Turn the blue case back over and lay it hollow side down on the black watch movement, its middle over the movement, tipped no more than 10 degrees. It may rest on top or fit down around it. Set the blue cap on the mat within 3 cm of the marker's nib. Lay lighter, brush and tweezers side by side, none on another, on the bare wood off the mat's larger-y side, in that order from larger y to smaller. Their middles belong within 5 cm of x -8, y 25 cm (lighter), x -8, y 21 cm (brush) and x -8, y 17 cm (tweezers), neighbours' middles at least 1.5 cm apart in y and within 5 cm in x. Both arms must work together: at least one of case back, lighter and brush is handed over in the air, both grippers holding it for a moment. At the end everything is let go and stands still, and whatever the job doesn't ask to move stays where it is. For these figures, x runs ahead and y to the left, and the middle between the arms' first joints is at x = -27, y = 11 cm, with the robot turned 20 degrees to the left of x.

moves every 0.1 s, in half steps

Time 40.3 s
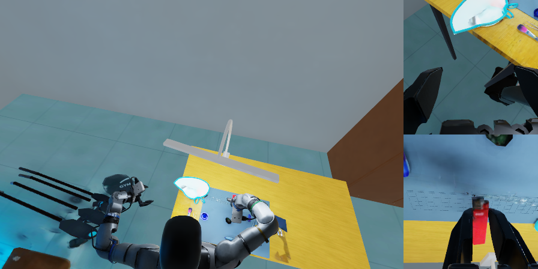C550 R543754336496598520401493512017e559678298 L434736342567564538550499413082e410700280

R359496582517504509490e443522570
R352492564513506509490e434522565
R345492545507508510490e426522561
R347492524501510510490e419520554
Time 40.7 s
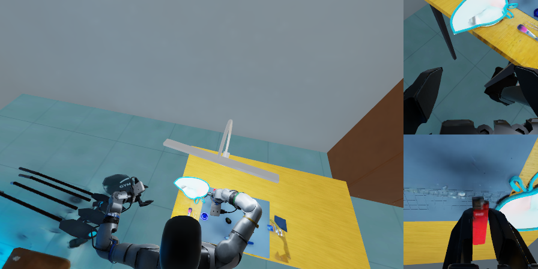C550 R516757344491597523401489512017e547684309 L434736342567564538550499413082e410700280

R352492504496510506490e415518544
R367492485492512505490e416514534
R378492468490512501490e416512526
R386494452486510499490e417510518
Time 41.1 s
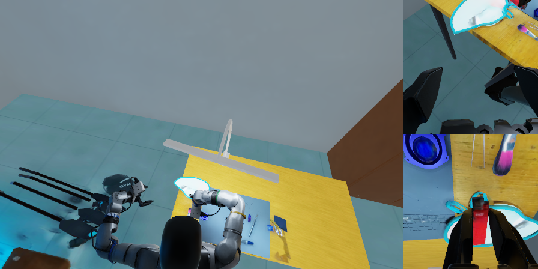C550 R492758338492598516402489516017e532688316 L434736342567564538550499413082e410700280

R400494443484508495490e422510509
R418492437483506493490e428508503
R432492438483506493490e438506498
R446490442485506493490e446502496
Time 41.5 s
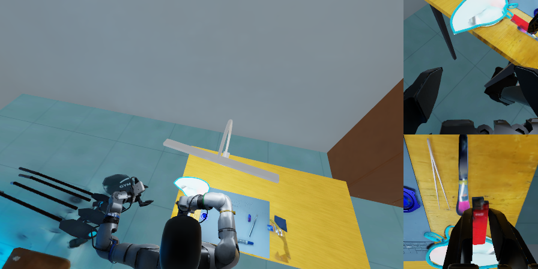C550 R478759326497600505402496519017e520691316 L434736342567564538550499413082e410700280

R456490449487504493490e456500495
R469490464494504494490e468498496
R479490479496502496490e480498497
R488490495e490494499
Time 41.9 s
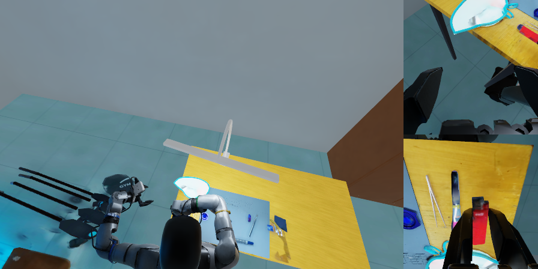C550 R474759319501600499402501521017e514692315 L434736342567564538550499413082e410700280

R492490503
R494490504
R494490504
R494490504
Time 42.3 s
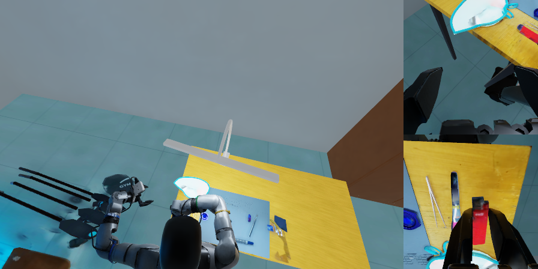C550 R474759319501600499402502521017e514692315 L434736342567564538550499413082e410700280

R494490504
R496494502
R496496502
hold
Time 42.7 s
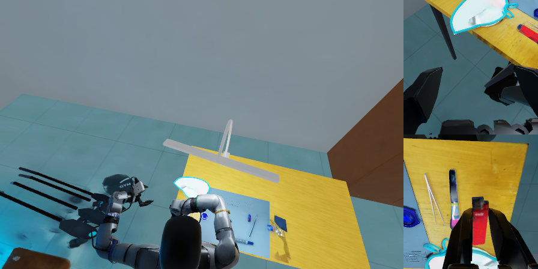C550 R473758320501600500402501521017e513692315 L434736342567564538550499413082e410700280

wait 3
R500518500e498512498
R500554500e491534491
R502568500e489544489
R504548504e493530490
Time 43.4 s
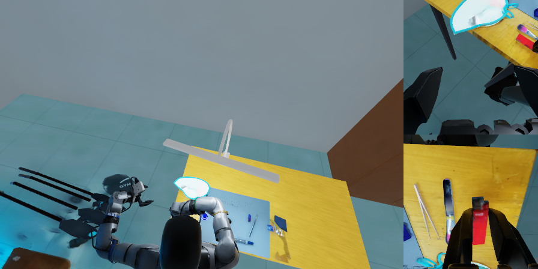C550 R473765319501600498402501522017e512696314 L434736342567564538550499413082e410700280

R507520508
R506508504
R504506498
R504506498
R504506498
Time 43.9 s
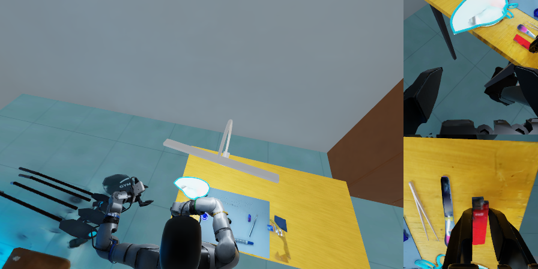C550 R473766319501600499402501521017e512697314 L434736342567564538550499413082e410700280

R502504498
hold
hold
R502502500500500500514
R502502500500500500512
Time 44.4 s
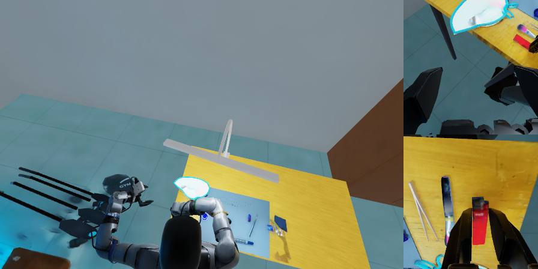C550 R473767319501600499402501521023e512697314 L434736342567564538550499413082e410700280

R502502500500500500510
hold
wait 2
R498478502
R498458502
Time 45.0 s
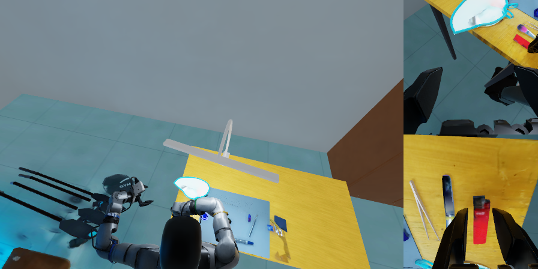C550 R474765320501600500402501521028e512695314 L434736342567564538550499413082e410700280

R498416498
R497388492
R495418490
R493462484
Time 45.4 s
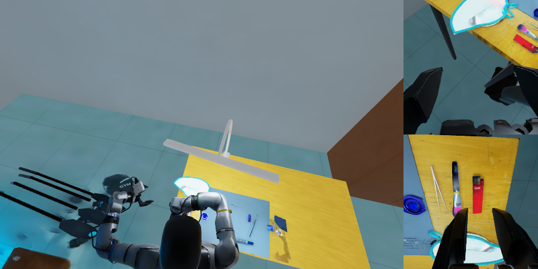C550 R474751321501600501402501521028e515687316 L434736342567564538550499413082e410700280

R495492490
R498496496
R498496498
R498496498
R498496498
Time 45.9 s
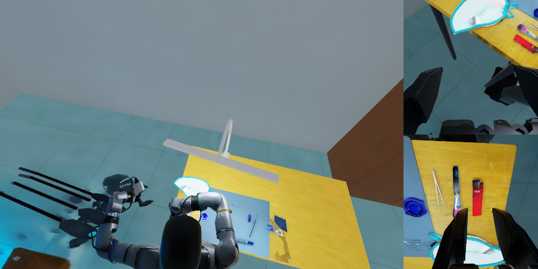C550 R473751319501600500402501521028e515686316 L434736342567564538550499413082e410700280

hold
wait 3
R501500508502500502500e504500502
R506502526506500506500e516500503
R515504551511500513500e532502504
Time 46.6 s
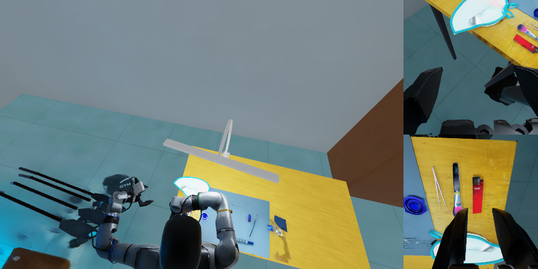C550 R474750322499600501402499522028e517686316 L434736342567564538550499413082e410700280

R529508574517500519500e548504505
R551510595523500518500e564504502
R571514601525498516500e574504497
R595518598525494512500e582504490
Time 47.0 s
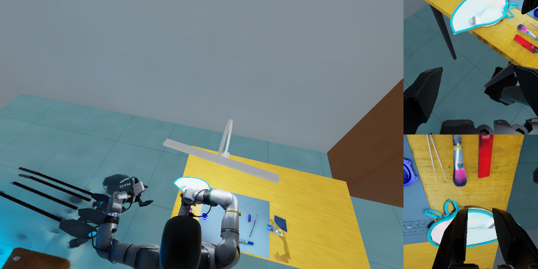C550 R484751338487598514404484522028e529686316 L434736342567564538550499413082e410700280

R624522586525492508500e589504482
R655524566520492501500e594500472
R675528536512490495500e594498462
R689532503503490490500e585494454
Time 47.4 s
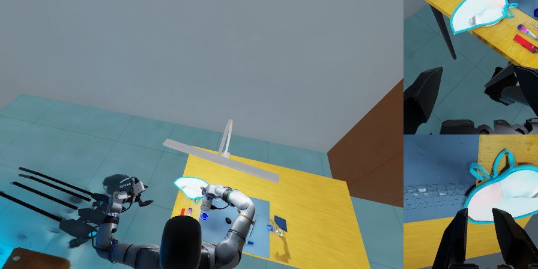C550 R511754350485596525404480519028e545686311 L434736342567564538550499413082e410700280

R698534468493492484500e581492446
R702530436483496481500e572488441
R686528407473498484500e558488442
R675518392469504484500e550484440
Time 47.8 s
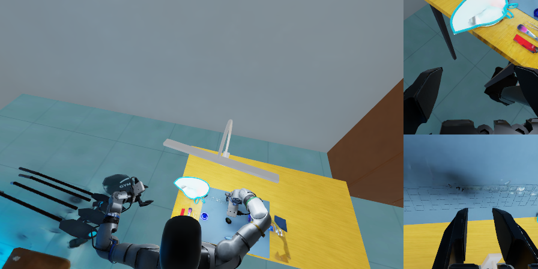C550 R545758340493598517403490520028e558684300 L434736342567564538550499413082e410700280

R648512384467506486500e538486445
R625504387469510488500e531486452
R596500405475510492500e522488462
R560502432482506495500e512492477
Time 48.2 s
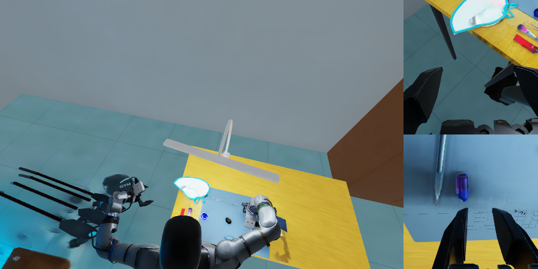C550 R565758324498600504403497525028e563681293 L434736342567564538550499413082e410700280

R533504460488504497500e505498490
R518506475492502497500
R515506481494502496500
R513506483494502496500
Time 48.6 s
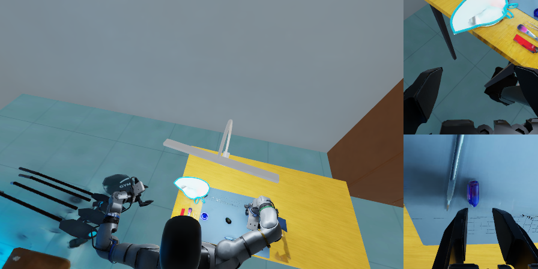C550 R566758322499600502403498526028e564681292 L434736342567564538550499413082e410700280

R511506483494502496500
R511506483496502496500
R509506489
R506504494
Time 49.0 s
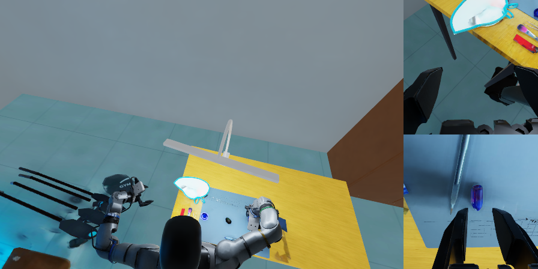C550 R567758321500600500404499527028e564681291 L434736342567564538550499413082e410700280

R502502496
hold
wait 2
R502516502e497512510
R505548508500494500500e490534523
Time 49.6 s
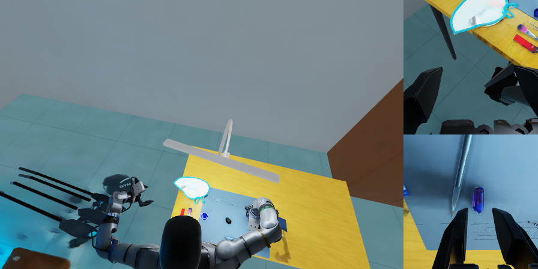C550 R567760320500600499403500526028e564682292 L434736342567564538550499413082e410700280

R507560510500492500500e488544527
R509536509e491528517
R511508509
R504498506
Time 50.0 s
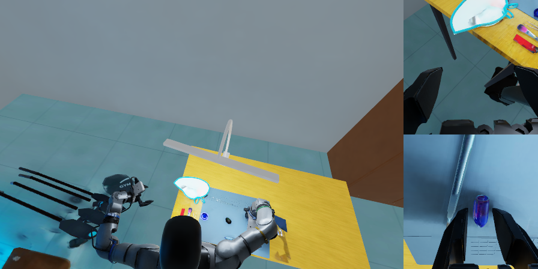C550 R568767321500600499403500523028e562686295 L434736342567564538550499413082e410700280

R504498504
R500498504
R500498504
hold
hold
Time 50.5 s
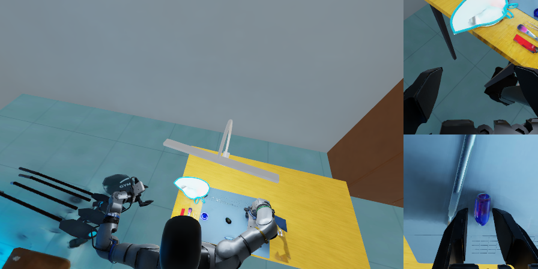C550 R568766321500600500403500523028e562686295 L434736342567564538550499413082e410700280

hold
hold
R500500500500500500472
R500500500500500500472
R500500500500500500485
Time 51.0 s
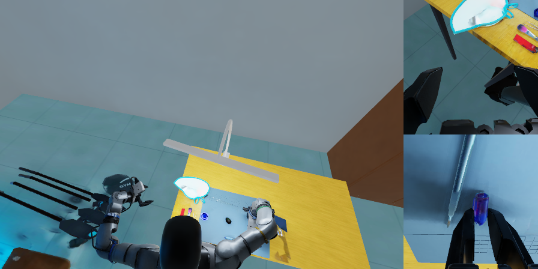C550 R568766321500600500403500523014e562686295 L434736342567564538550499413082e410700280

R500500500500500500487
R500500500500500500487
R500500500500500500487
R500488500
R500474500
R498450498
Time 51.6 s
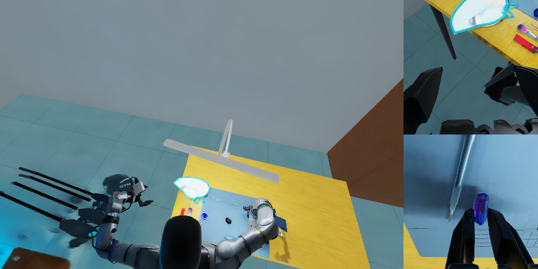C550 R569763322501600501403500523014e563684294 L434736342567564538550499413082e410700280

R496432496
R490452497
R489480493
R492500495
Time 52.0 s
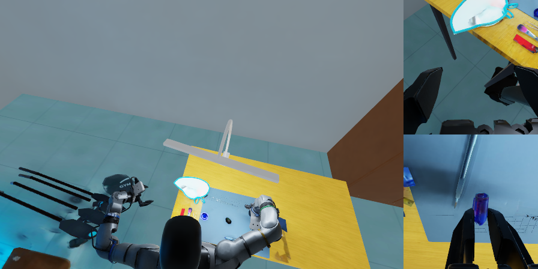C550 R569756321501600500403501523014e564680292 L434736342567564538550499413082e410700280

R494500498
R496500500
R496500500
hold
hold
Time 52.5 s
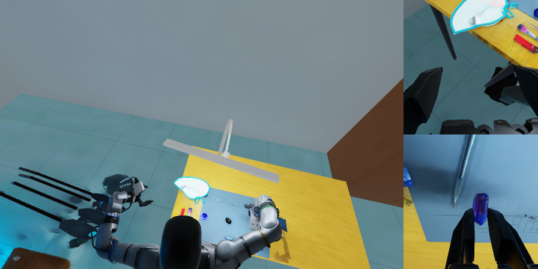C550 R568756322500600500403500523014e564680292 L434736342567564538550499413082e410700280

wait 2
R496502500e500500500
R488504503502496500490e500500502
R474510506504492500490e498500502
R459514509506488500490e498500504
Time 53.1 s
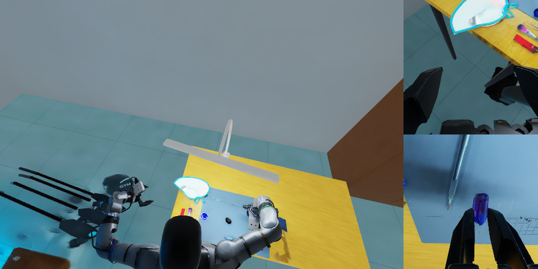C550 R566757322500600501402500520014e564680292 L434736342567564538550499413082e410700280

R445518512508486499490e496500504
R431518511510486501490e496500506
R420516503510488501490e496498506
R413512494510490503490e496498506
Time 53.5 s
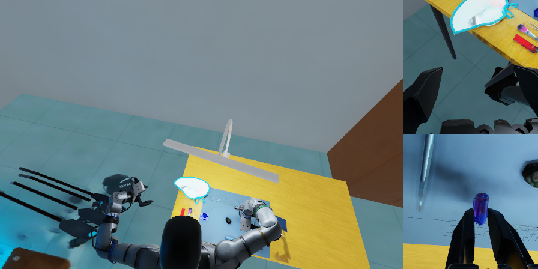C550 R555760323500600506401499513014e563680293 L434736342567564538550499413082e410700280

R411510482508494503490e496498506
R412506470504496504490e497498508
R415500460500500504490e495500508
R422494449496504502490e495500508
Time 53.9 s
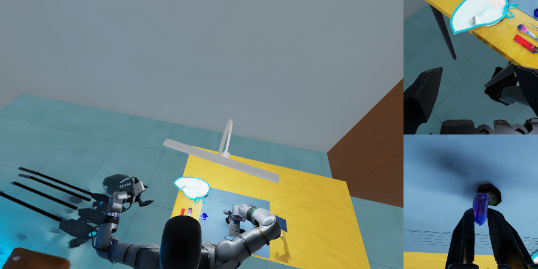C550 R541760318498600508401497512014e562679294 L434736342567564538550499413082e410700280

R432490440492506501490e496500506
R444488438490508501490e496498506
R456486439490506499490e496498506
R466486444490506499490e496498506
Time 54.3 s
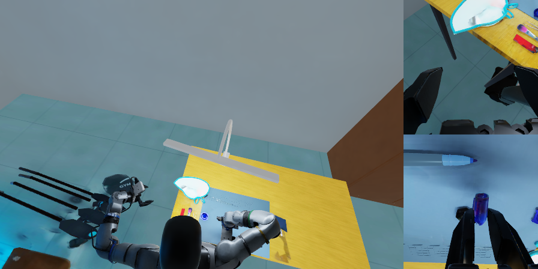C550 R532758308499600504401499517014e562679294 L434736342567564538550499413082e410700280

R475488452490504499490e496500506
R484492467492502499490e498500504
R489496481e498502504
R493500488
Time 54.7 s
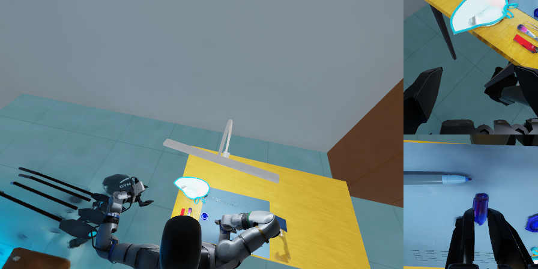C550 R530757304501600501402501519014e562679295 L434736342567564538550499413082e410700280

R493500492
R493500492
R493500492
R493500492
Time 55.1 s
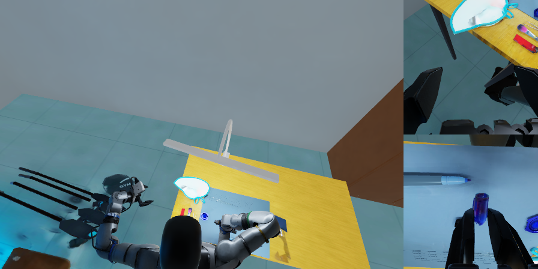C550 R530757304501600500402501519014e562679295 L434736342567564538550499413082e410700280

R496500494
R498500496
hold
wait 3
R502518500e497512508
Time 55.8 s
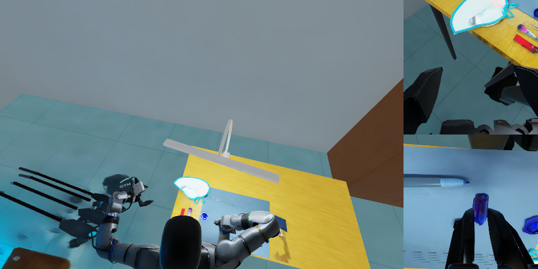C550 R529757303500600499402500518014e561680295 L434736342567564538550499413082e410700280

R502554502e489538521
R502568504e486548525
R505544510e491532515
R507514514506502498490
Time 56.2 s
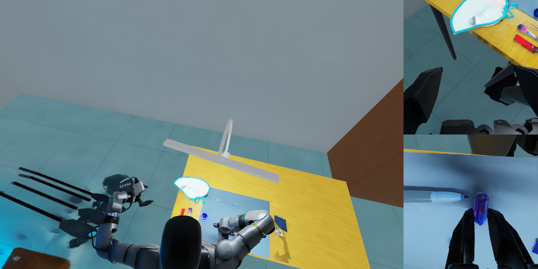C550 R529766302500600498402501518014e560686299 L434736342567564538550499413082e410700280

R505502508
R504500504
R504500504
hold
hold
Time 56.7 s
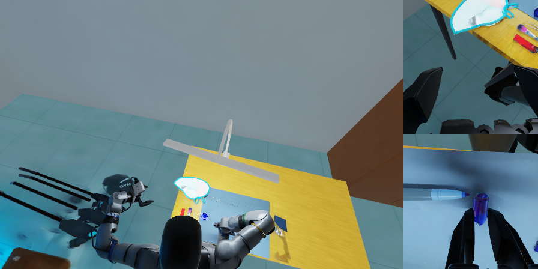C550 R530766303501600499402501518014e560686298 L434736342567564538550499413082e410700280

hold
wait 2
R500500502500500500515
R500500502500500500515
R500500500500500500512
